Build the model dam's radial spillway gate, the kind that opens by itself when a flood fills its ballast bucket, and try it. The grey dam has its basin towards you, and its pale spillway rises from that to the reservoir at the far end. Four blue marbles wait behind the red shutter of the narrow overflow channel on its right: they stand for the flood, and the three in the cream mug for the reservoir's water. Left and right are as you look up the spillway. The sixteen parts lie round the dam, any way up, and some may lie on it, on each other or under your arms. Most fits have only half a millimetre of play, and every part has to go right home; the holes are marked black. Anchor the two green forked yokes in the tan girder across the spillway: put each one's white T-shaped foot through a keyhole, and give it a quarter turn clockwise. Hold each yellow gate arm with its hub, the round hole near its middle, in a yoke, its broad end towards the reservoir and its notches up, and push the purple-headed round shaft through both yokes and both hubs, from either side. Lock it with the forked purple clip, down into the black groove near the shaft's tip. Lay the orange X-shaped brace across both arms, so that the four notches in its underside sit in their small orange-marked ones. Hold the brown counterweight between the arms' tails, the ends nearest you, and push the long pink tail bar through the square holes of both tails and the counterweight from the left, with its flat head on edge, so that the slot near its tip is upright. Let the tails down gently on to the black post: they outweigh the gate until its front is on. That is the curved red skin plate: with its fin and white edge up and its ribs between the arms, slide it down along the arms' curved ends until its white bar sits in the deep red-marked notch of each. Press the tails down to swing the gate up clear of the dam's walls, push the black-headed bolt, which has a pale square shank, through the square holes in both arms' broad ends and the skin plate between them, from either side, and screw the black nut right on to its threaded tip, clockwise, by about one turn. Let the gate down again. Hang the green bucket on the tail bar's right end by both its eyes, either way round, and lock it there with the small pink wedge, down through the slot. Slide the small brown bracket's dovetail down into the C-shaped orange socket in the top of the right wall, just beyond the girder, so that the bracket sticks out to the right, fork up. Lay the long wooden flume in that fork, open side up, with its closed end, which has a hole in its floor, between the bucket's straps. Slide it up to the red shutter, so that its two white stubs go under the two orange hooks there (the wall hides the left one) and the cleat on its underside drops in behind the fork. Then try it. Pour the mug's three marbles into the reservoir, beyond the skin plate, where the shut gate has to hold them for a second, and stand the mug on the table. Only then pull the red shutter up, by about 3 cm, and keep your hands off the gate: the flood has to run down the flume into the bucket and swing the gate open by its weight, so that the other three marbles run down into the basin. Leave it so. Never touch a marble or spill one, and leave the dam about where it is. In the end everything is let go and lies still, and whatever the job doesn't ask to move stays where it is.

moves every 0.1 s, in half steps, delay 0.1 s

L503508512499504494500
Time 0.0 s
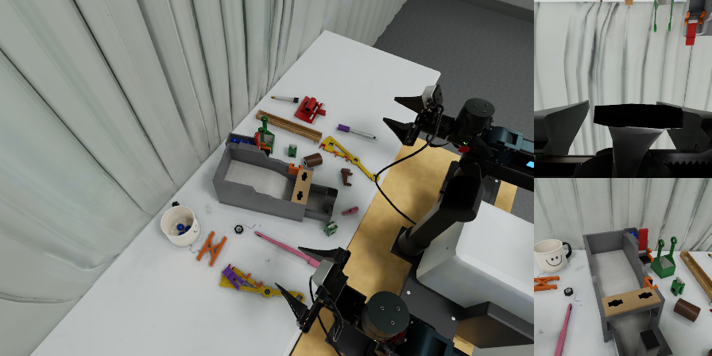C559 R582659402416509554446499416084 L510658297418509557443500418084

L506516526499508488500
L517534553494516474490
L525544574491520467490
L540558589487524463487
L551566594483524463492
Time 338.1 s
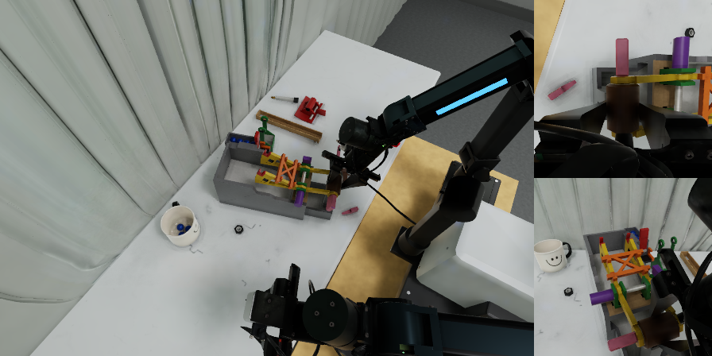C559 R545691361456588484411460522038 L490651274416551517481502402042

R500500500500500500490 L501502492
R500500500500500500490 L501502490
L501502490
L501502492
L501502492
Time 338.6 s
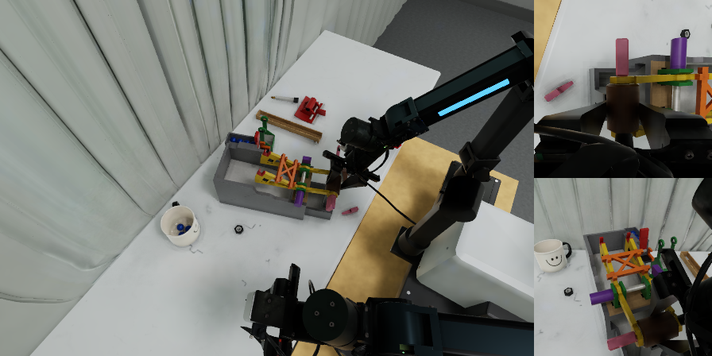C559 R544691361454588484412458522038 L490651274416551517481502402042

R500502500500500502514 L501502490
R500500500500500500510 L501502490
R500500500500500500507 L503502492
L501502492
L501502490
L501502490
L501502492
L501502492
R500498500 L501502490
R502496500 L501502490
R510480503 L501502492
R517466507 L501502492
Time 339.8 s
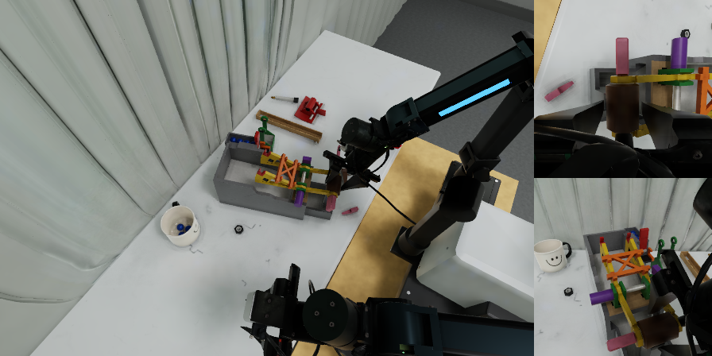C559 R544691361454587484412458522047 L490651274416551517481502402042

R524450516498504500500 L503502490
R526440520498506498500 L501502490
R510446543492524499487 L501502492
R494460563484538499487 L501502492
R476490593476558500486 L501502490
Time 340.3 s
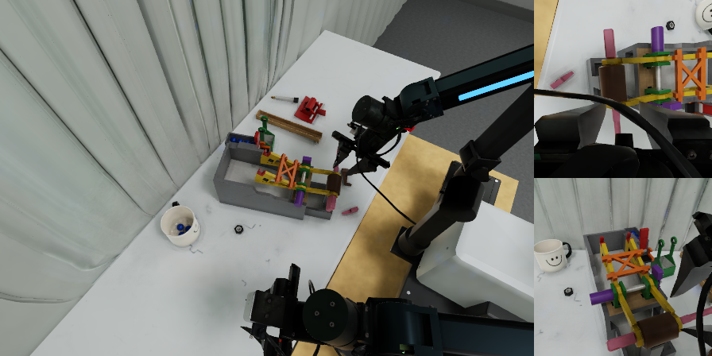C559 R548679368452587487415458533038 L490651274416551517481502402042

R464510610472570503492 L501502490
R467532624470576505500 L501502492
R470540629471576509500 L503502492
R482546632471576511500 L501502490
R492546631471574513500 L501502490
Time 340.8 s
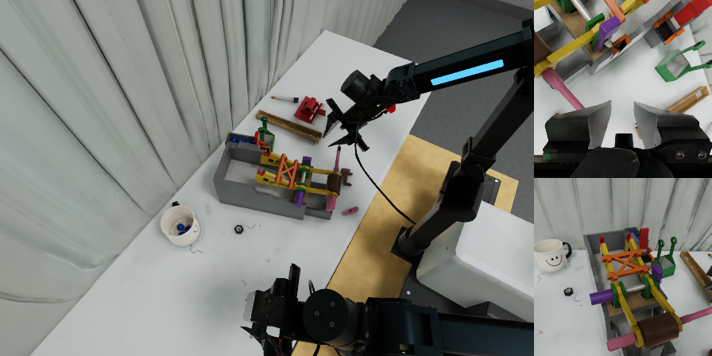C559 R542684394447585498445467577027 L490651274416551517481502402042

R506546632471572517500 L501502492
R516550631473572516500 L503502492
R530550626473570516500 L501502490
R539552623474568518500 L501502490
R548548612476564520500 L501502492
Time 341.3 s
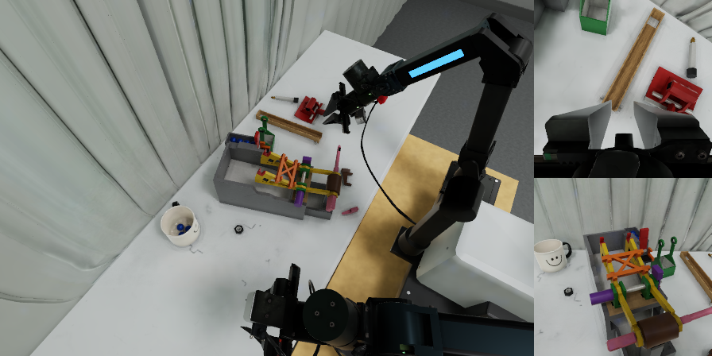C559 R547699430444581518509485598027 L490651274416551517481502402042

R551546600478558520500 L501502492
R536532567483542516500 L501502490
R524520542487528511500 L501502490
R507508515493512509500 L501502492
R500502504496504504500 L501502492
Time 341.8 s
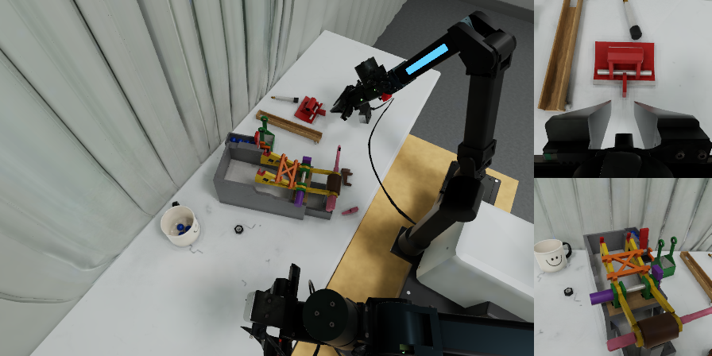C559 R557707448444578529545499589027 L490651274416551517481502402042

R496500496 L501502490
R497502494 L501502490
R497502494 L501502492
R497502494 L501502492
R497502494 L501502490
R498502496 L501502490
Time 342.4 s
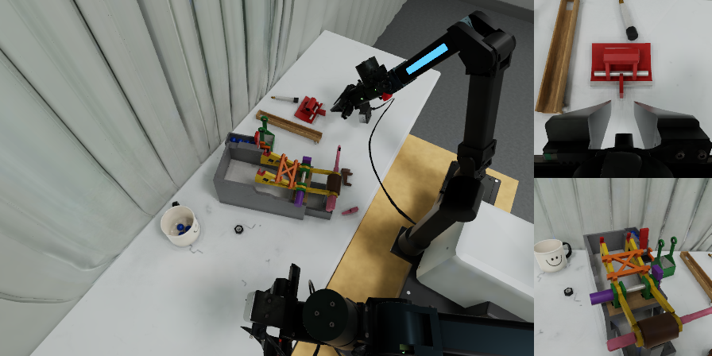C559 R557707449444577530546500589027 L490651274416551517481502402042

R498502496 L501502492
L501502492
L501502490
L501502490
L501502492
L501502492
L501502490
L501502490
L501502492
L501502492
L501502490
L501502490
L501502492
L501502492
L501502490
L501502490
L501502492
R496508502 L501502492
R490514505 L501502490
R481520512 L501502490
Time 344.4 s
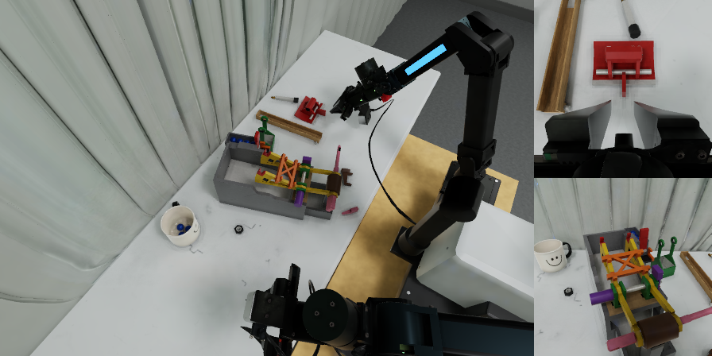C559 R556708448444578528546501589027 L490651274416551517481502402042

R478518518 L501502492
R479516516 L501502492
R487510513 L501502490
R489506513 L501502490
R489506513 L501502492
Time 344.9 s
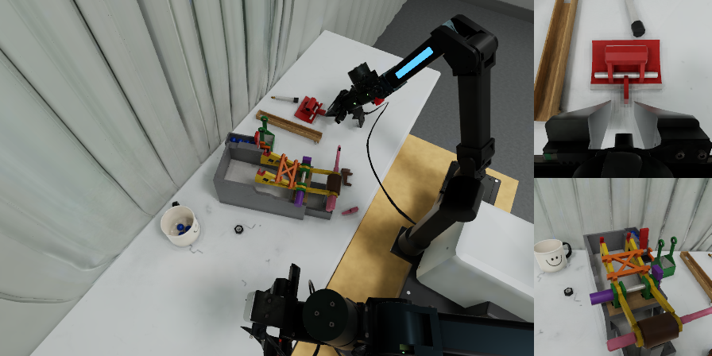C559 R553714449444578527545502589027 L490651274416551517481502402042

R489506511 L501502492
R489508511 L501502490
R491504511 L501502490
R493502511 L501502492
R493504511 L501502492
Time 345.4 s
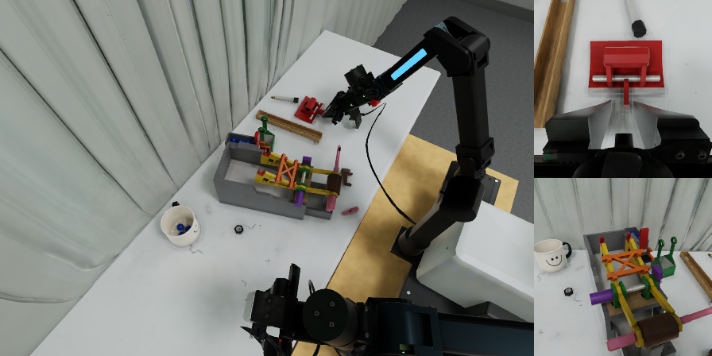C559 R551716450444578527545502589027 L490651274416551517481502402042

R495502511 L501502490
R497498508 L501502490
R497496506502502502473 L501502492
R499496506502502500473 L501502492
R499496506502502500488 L501502490
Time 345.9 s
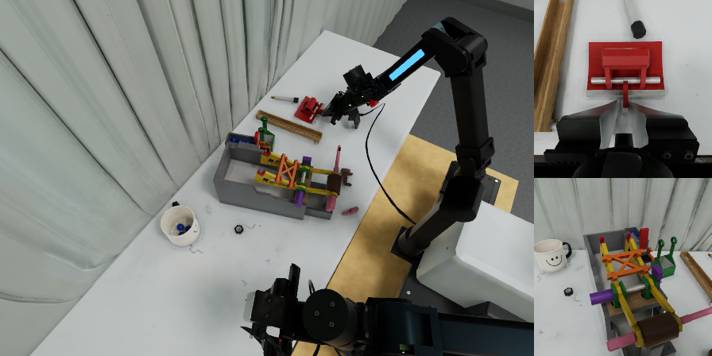C559 R550717451443578528546501589009 L490651274416551517481502402042

R498498504 L501502490
R498498504 L501502492
R498498504 L501502492
L501502490
R498498504 L501502490
R498498504 L501502492
L501502492
L501502490
L501502490
L501502492
L501502492
L501502490
L501502490
L501502492
L501502492
L501502490
L501502490
L501502492
L501502492
L501502490
L501502490
L501502492
L501502492
L501502490
L501502490
L501502492
L501502492
L501502490
L501502490
L501502492
R500492500 L501502492
R500484500 L501502490
R498460498502496500496 L501502490
R494438499506494499496 L501502492
